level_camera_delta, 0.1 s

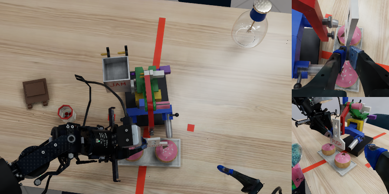R 126 735 54, -73 -3 68, 68 1 73, 90. L -5 797 152, 79 60 9, 9 3 -100, 5. Camera 895, 0 95 32, 100 0 0

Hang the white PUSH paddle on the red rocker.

R500500500500500500501 L499499507500499500495
